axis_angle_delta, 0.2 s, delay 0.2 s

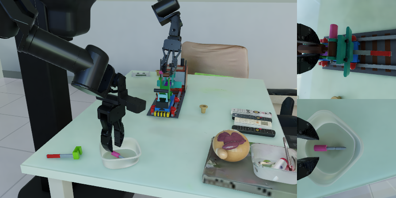R 293 -340 44, -1 0 -100, -30 -95 1, 37. L 376 142 179, -7 -34 -94, 99 4 -9, 19. Camera 648 -1114 556, -26 89 -37, 96 28 0

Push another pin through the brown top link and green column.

right position: 0.0 0.0 -1.7; rotation: -0.41 0.29 -0.87 0.1; gripper: 3.8
left position: 0.0 0.0 0.0; gripper: 0.0
